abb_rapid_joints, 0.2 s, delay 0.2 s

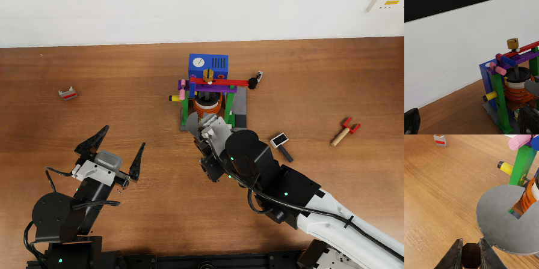R joints 44 69 47 -8 0 5, 278 23 218, 61 59 -53, 66 -74 -7, 15. L joints 1 29 19 9 26 15, 268 185 277, 91 -41 -1, -40 -88 -24, 82. Camera 70 30 787, 37 -2 -93, -3 -100 1
T_ROB_R: MoveAbsJ [43.7,69.5,47.4,-8.4,0.2,4.7], vmax, fine, tool0;
T_ROB_R: g_MoveTo 14.7;
T_ROB_L: MoveAbsJ [1.4,29.3,18.9,9.4,26.2,14.9], vmax, fine, tool0;
T_ROB_L: g_MoveTo 82.4;

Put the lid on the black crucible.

T_ROB_R: MoveAbsJ [42.2,68.5,43.6,-4.6,1.6,0.6], vmax, fine, tool0;
T_ROB_R: g_MoveTo 0.0;
T_ROB_L: g_MoveTo 82.6;
